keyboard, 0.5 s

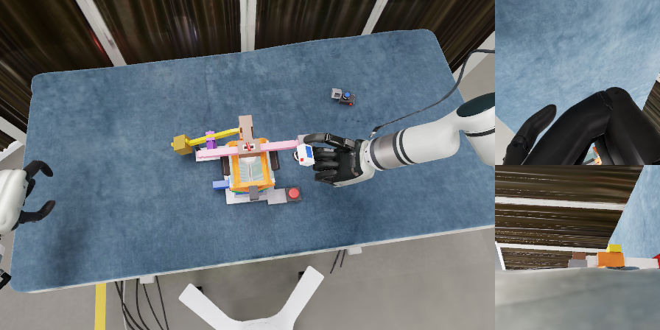R 111 572 269, -78 -4 62, 0 100 6, 16, tips -16 98 105, -35 115 133, -30 86 77, -42 86 60, -61 81 54. L -377 581 173, 41 83 38, -4 -40 92, 45, tips 12 89 118, 34 127 143, 31 83 84, 45 84 67, 61 81 58. Camera 760, 0 93 36, 100 0 0

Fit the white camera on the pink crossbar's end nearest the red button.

R> a12 s1 x16 L> z6
